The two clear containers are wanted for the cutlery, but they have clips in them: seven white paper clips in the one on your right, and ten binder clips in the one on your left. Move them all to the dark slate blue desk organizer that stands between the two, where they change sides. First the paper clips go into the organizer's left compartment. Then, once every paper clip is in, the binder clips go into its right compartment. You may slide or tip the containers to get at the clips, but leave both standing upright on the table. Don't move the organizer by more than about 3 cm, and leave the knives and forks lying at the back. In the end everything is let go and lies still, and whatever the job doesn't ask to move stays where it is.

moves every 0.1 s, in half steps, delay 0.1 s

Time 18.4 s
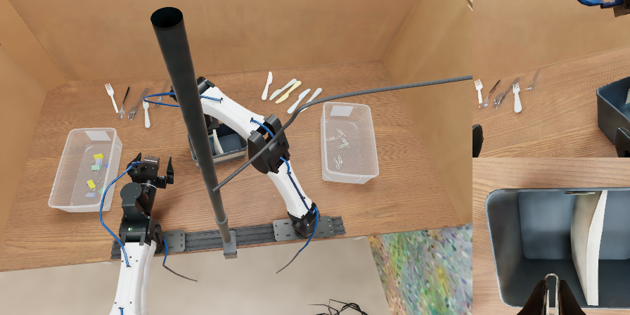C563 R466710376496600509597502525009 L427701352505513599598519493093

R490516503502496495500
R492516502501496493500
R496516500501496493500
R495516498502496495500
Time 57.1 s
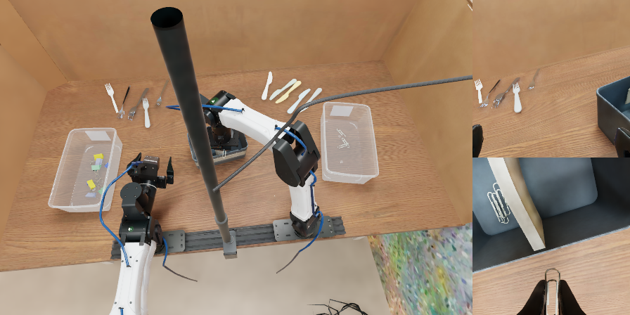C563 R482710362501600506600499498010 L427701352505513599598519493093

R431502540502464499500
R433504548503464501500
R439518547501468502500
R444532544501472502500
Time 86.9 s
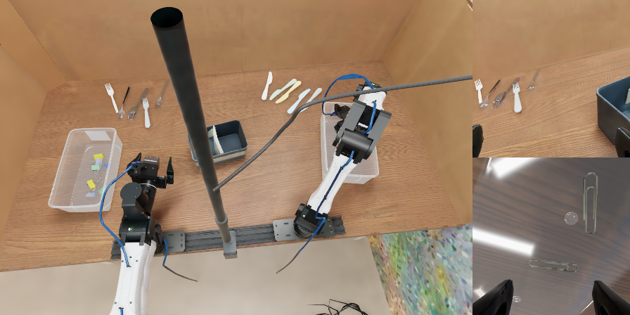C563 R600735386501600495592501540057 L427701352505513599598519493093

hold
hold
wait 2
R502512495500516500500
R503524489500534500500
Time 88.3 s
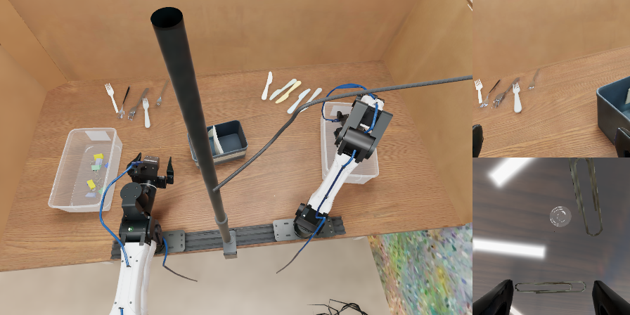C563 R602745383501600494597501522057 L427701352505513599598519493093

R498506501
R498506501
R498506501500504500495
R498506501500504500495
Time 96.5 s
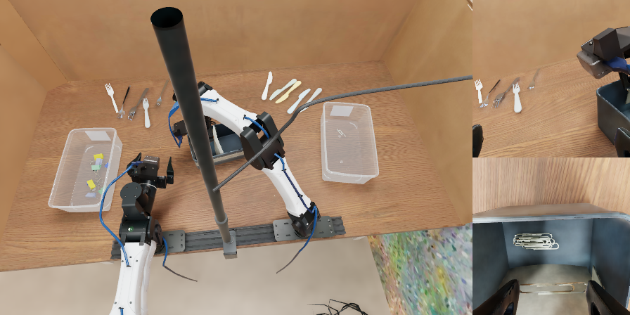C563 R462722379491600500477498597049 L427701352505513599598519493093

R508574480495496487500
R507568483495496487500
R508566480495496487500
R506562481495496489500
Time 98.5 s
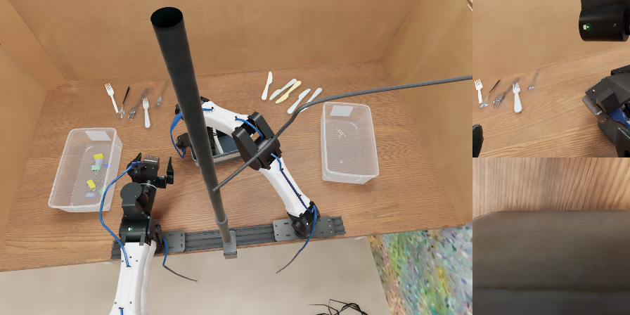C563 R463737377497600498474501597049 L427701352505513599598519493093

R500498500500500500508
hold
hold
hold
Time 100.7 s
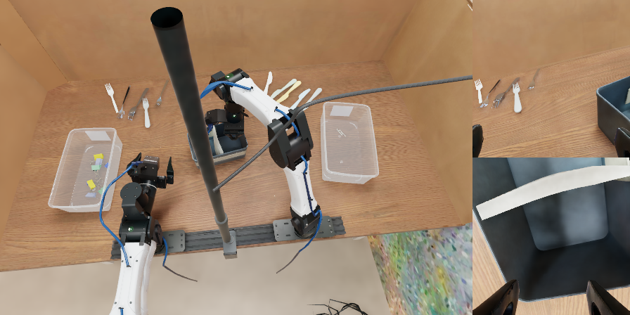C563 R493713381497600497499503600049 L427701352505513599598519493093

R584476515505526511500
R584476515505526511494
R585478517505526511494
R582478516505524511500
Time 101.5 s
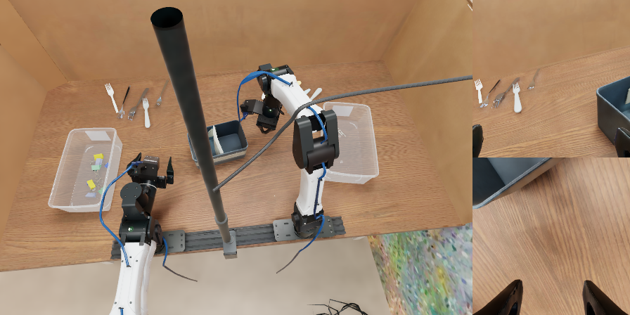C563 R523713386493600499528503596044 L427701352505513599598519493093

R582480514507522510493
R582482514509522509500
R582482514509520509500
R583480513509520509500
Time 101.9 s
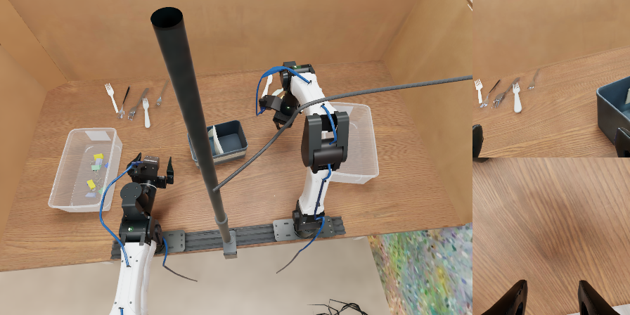C563 R537713389491600501541503591037 L427701352505513599598519493093

R584480515509520509500
R583480518511522508493
R583480521511522508493
R582480523510522506500
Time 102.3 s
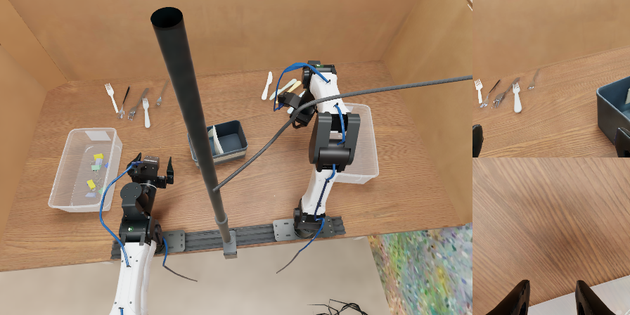C563 R551713390489599502553503585032 L427701352505513599598519493093

R584482529512522505500
R585486530510522506500
R586488528508522507500
R586488528510522506493
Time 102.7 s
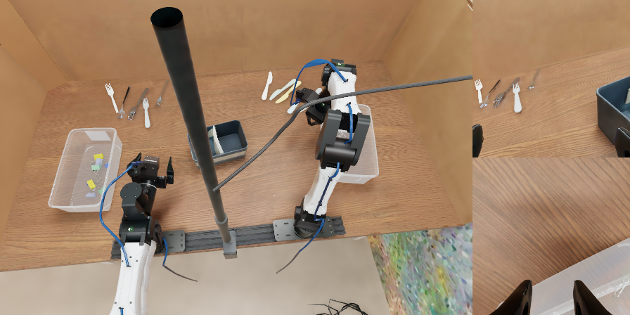C563 R566712392489599506563502577031 L427701352505513599598519493093

R586486528510522506493
R585486526510522506500
R588488527509522504500
R589490524507522505500
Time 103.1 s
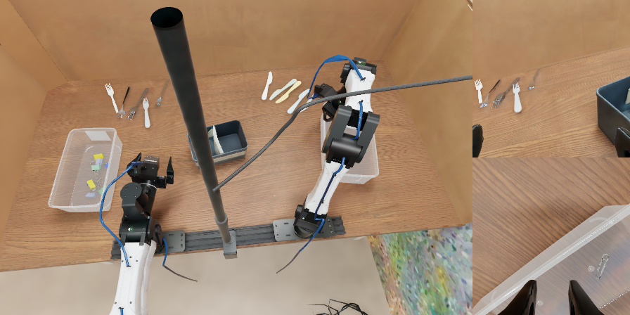C563 R580712395489599510573501569024 L427701352505513599598519493093

R589490524509522504500
R586500523509524504500
R583510521509524504500
R570530518509522504500
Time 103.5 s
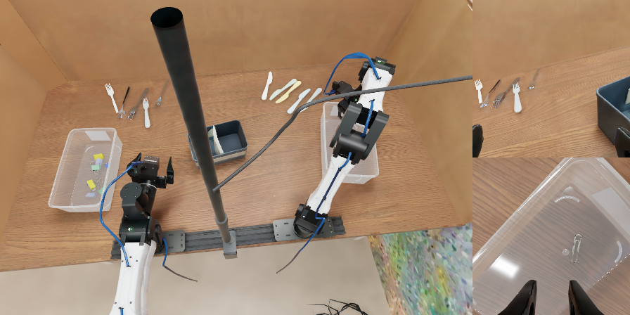C563 R594714398489599513580501560024 L427701352505513599598519493093

R559546515507522505500
R538556512507516505500
R517562502503510505500
R504562495499506507500
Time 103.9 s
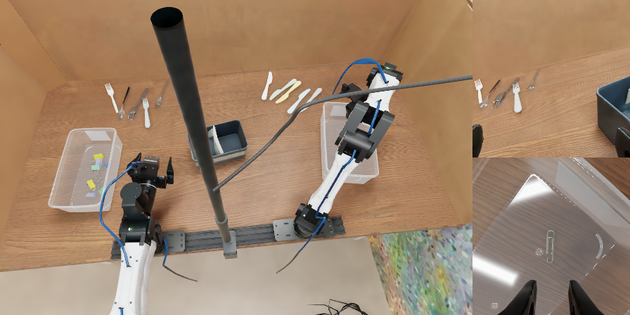C563 R602721401491598517585498553024 L427701352505513599598519493093

R502554495499506507500
R502544495499506507500
R504532494501506506500
R504528495501506506500
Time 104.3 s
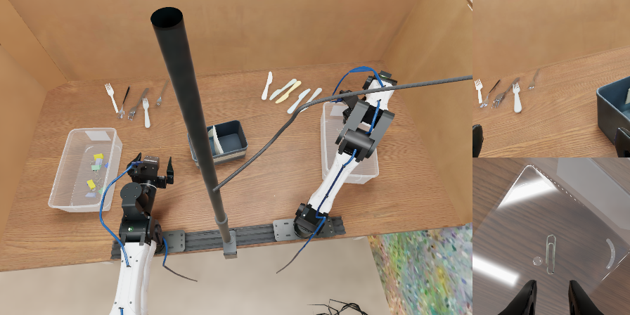C563 R602729401491598516585499553024 L427701352505513599598519493093

R503524496501506506500
R504524495501506506500
R504526495501506506500
R504526495501506506500
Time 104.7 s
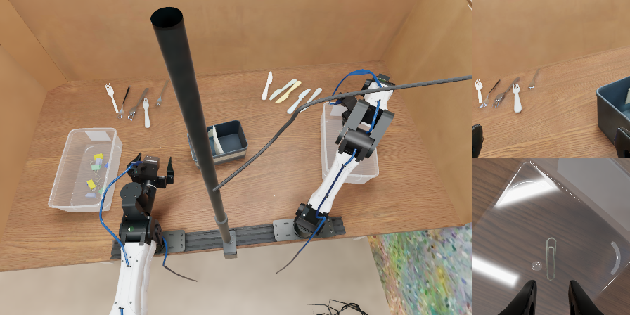C563 R602732401491598517585499553024 L427701352505513599598519493093

R504526494501506506500
R504518494501506506500
R504512494500506504500
R505508497500506504500
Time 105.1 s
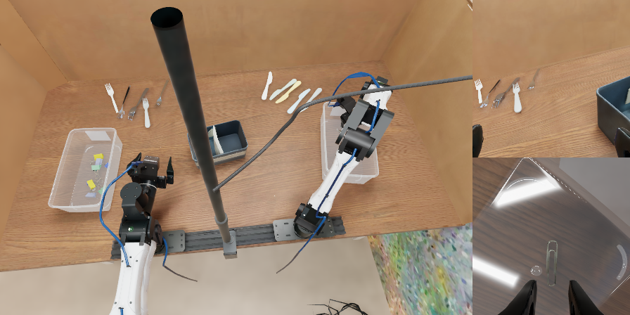C563 R602735401490598516585500553024 L427701352505513599598519493093

R505508497500506504500
R505508497500506504500
R505504497502504504500
R505502497502504504500
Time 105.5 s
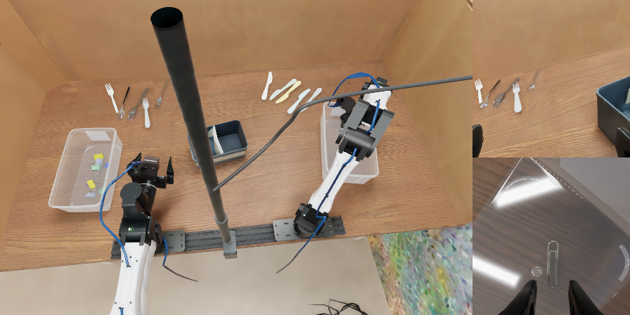C563 R602735400490598516585500552024 L427701352505513599598519493093

R504502498
hold
hold
hold
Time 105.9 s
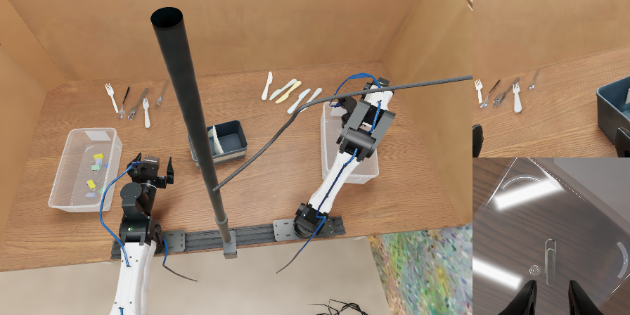C563 R603735400489598517586501551024 L427701352505513599598519493093

hold
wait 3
R501530497
R500560496
R497558490
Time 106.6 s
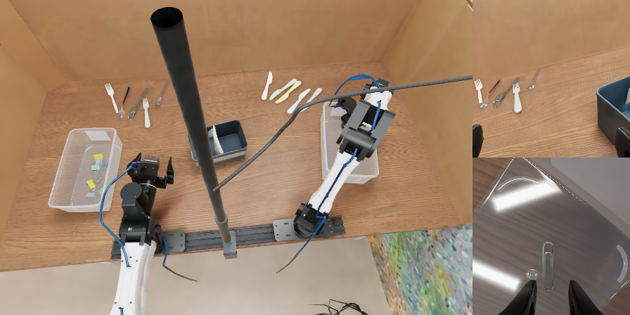C563 R603738401490598519586499551024 L427701352505513599598519493093

R496544488
R498536487494500501500
R497534486491500500500
R497532481488500499500
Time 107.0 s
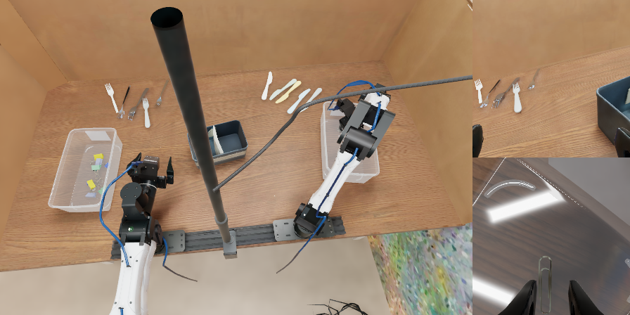C563 R603742402487597523586499550024 L427701352505513599598519493093

R499532480487500497500
R499532480487500497500
R498532479487500497500
R498532479487500497500
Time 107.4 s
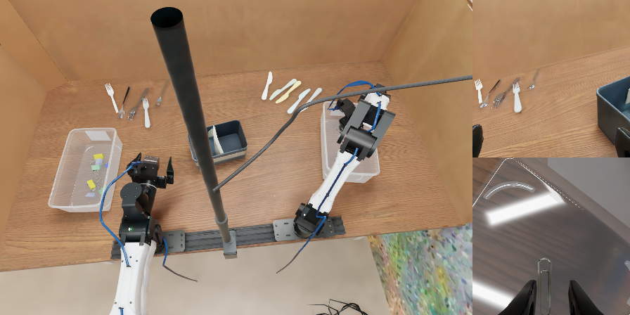C563 R602742403487596523586499550024 L427701352505513599598519493093

R498530479486500498495
R499530476486500498495
R500530478486500498492
R500530478487500497492
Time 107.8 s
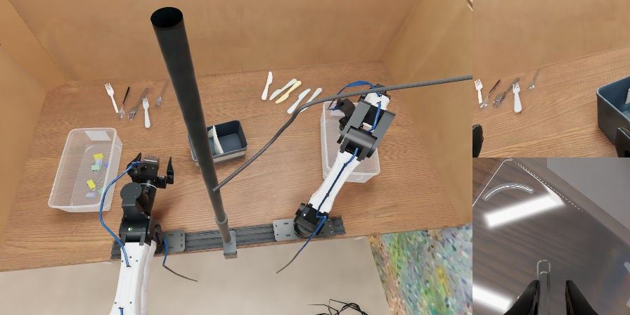C563 R602742403487596524586499550018 L427701352505513599598519493093

R500530478487500497493
R499530476486500498494
R499530476485500497495
R500530478485500497495
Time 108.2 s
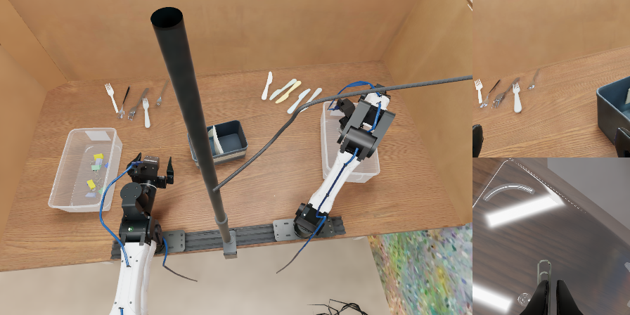C563 R602742403487596524586499550006 L427701352505513599598519493093

R500530478485500497500
R500530478485500497500
R500530478487500496500
R501530479487500496500
R500518478485500497500
R499506476485500497500
R501462479487500496500
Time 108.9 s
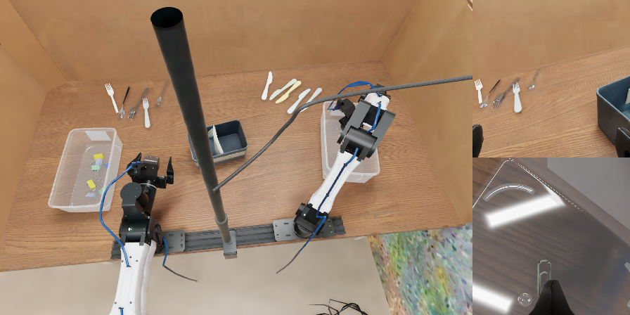C563 R602742403487596524586500550000 L427701352505513599598519493093

R502418483488500495500
R508380494494498492500
R519344519509498486500
R522356529514498484500
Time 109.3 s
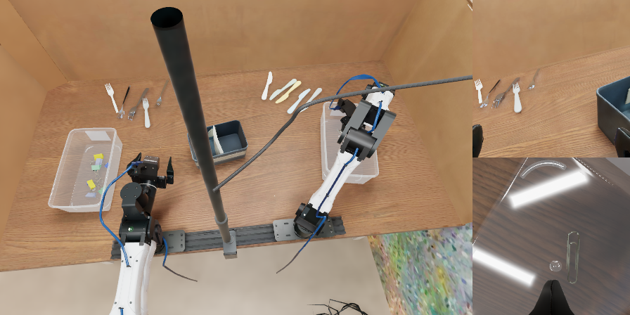C563 R600735396482598511586510549000 L427701352505513599598519493093

R519380524516498483500
R514416518512498485500
R511438512510498488500
R508446512510498488500
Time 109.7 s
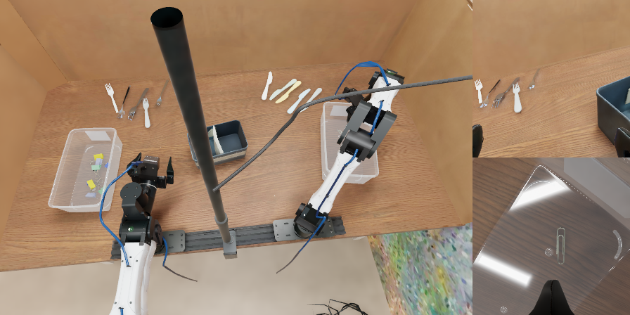C563 R602724398484598513587507549000 L427701352505513599598519493093

R508450512510498488500
R508452512510498488500
R507452510508498489500
R507454510509498491500
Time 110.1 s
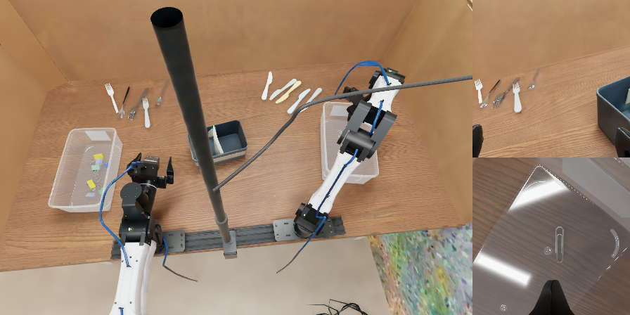C563 R602723399485598514587506549000 L427701352505513599598519493093

R505466509507498492500
R502484504
hold
R499504498
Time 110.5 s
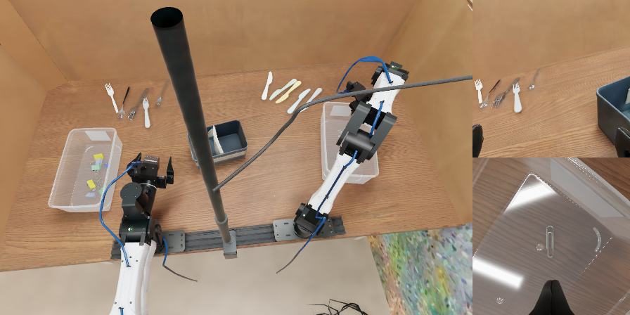C563 R604717400489598518587500549000 L427701352505513599598519493093

R497504499
R498504501
R498504501
R498504501
R498504501
R498504501
R498504501
R498504501
R498504501
R498504501
R498504501
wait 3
R496532502505500504521
R494556505507502505521
R485572497505502511512
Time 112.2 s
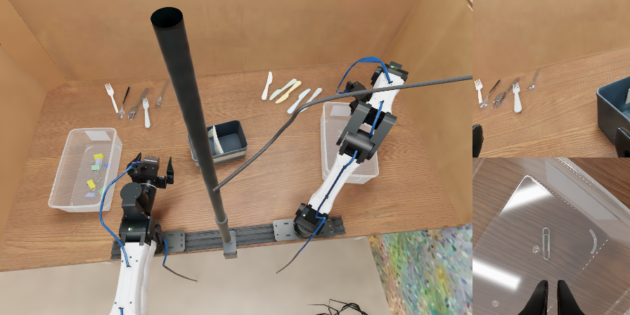C563 R604719401491597520587498550014 L427701352505513599598519493093

R481562489504504512500
R484538490503504510500
R487530489500504509500
R491528491501504506500
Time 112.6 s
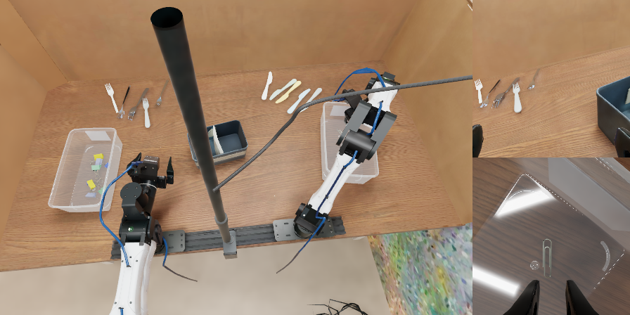C563 R603728402488597522587499550020 L427701352505513599598519493093

R491530491501504506500
R490530489499504507500
R492528488499504507500
R492530488499504507500
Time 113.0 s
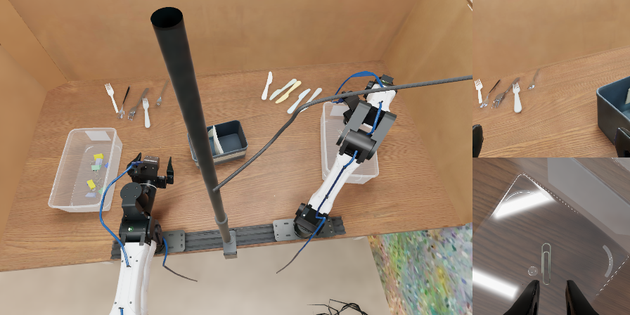C563 R603731402488596524586498550020 L427701352505513599598519493093

R491534487497504508500
R491534487497504508500
R491530487496504506500
R493528486495504507500
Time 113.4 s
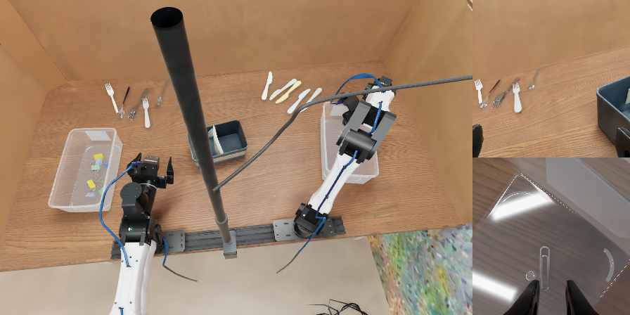C563 R603732403488596525586497550020 L427701352505513599598519493093

R493524486495504507500
R493524486495504507500
R493524486495504507500
R493524486495504507500
R494522488496504506500
R495516491498504505500
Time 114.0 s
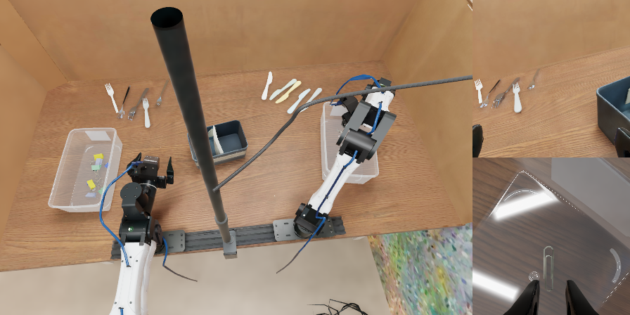C563 R602734402487596524587499550020 L427701352505513599598519493093

R496508497
hold
hold
hold
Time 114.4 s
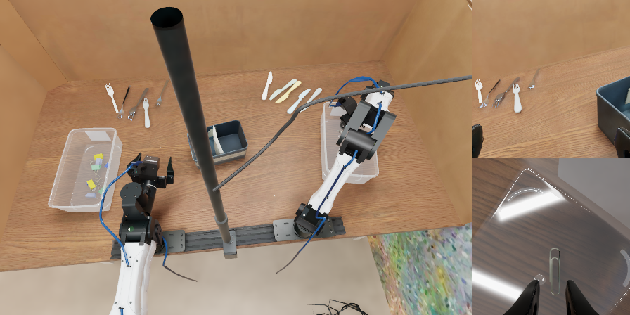C563 R601736401486596524587501549020 L427701352505513599598519493093

hold
R501518502503498501500
R502530504506498504500
R500536500505496506500
R499534498504496507500
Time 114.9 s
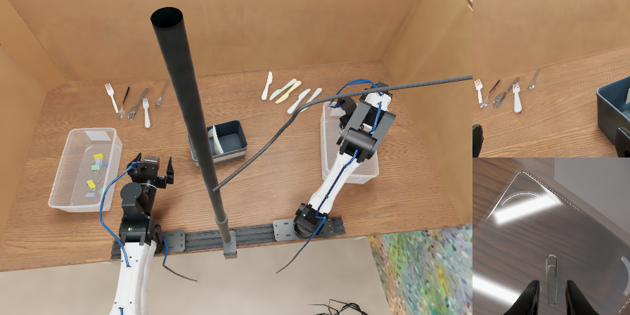C563 R601739402485595526587501549020 L427701352505513599598519493093

R502524499505496504500
R503518501505496502500
R504512498505496502500
R503514496
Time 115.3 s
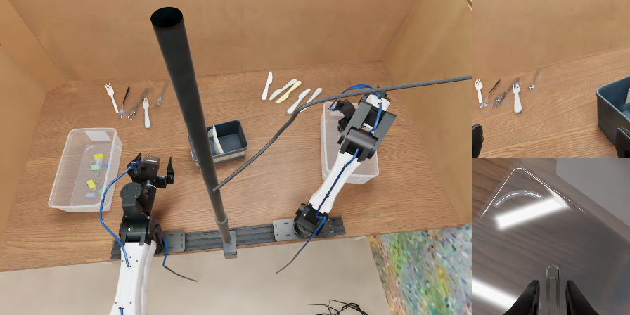C563 R600743403482594529587501549020 L427701352505513599598519493093

R504520494
R504524491
R503522489
R504522487493500499500
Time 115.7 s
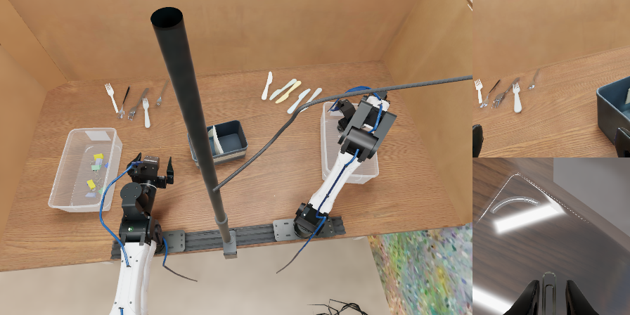C563 R600744404481593532586500550020 L427701352505513599598519493093

R503520485492500497500
R504520487492500497500
R503520485492500497500
R503520485492500497500
R504520487492500497500
R503518487493500499500
R503518487493500499500
R503514487495500498500
R504510487494500496500
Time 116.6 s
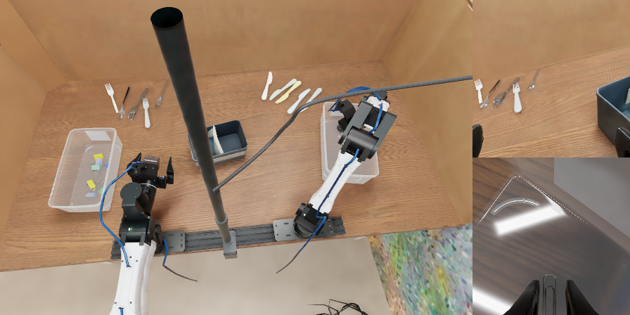C563 R600744404480593532586501550020 L427701352505513599598519493093

R504510487492500497500
R504510487492500497500
R505508488494500496495
R505508488494500496495
R505510488494500496492
R505510488494500496493
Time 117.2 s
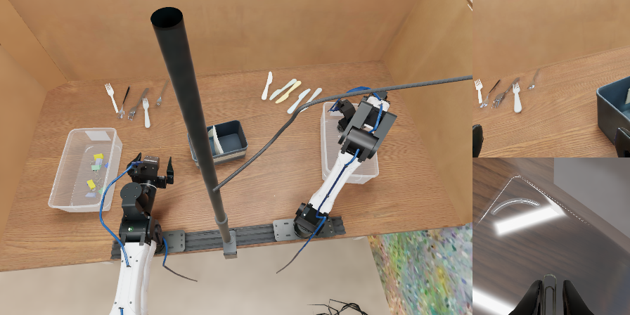C563 R600744404480593532586501551015 L427701352505513599598519493093

R505510488494500496494
R505510488494500496495
R505508488494500496495
R505510488494500496500
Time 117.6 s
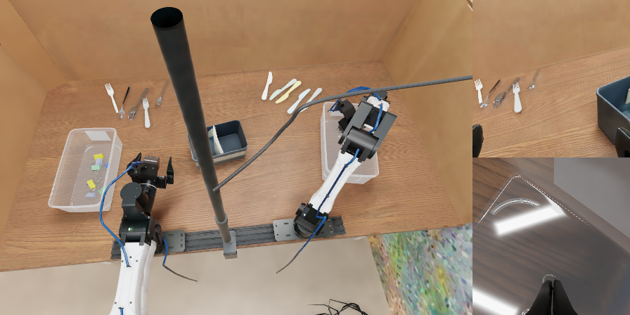C563 R600744404480593532586501551001 L427701352505513599598519493093

R505510488494500496500
R505508488494500496500
R504510487494500496500
R505498488494500496500
R504486487494500496500
R505440488494500496500
R506398490494500496500
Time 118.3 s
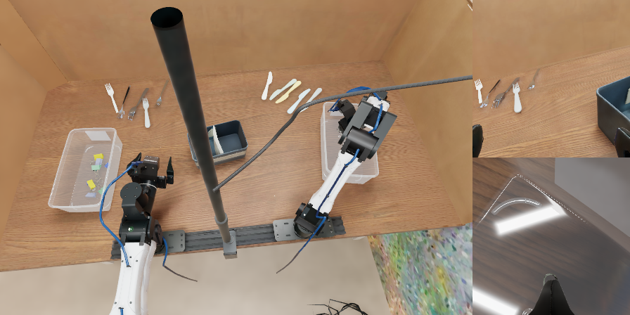C563 R600743403479593530586503550000 L427701352505513599598519493093

R515358503503500492500
R527362535520498485500
R527342540526498485500
R520362530520498487500
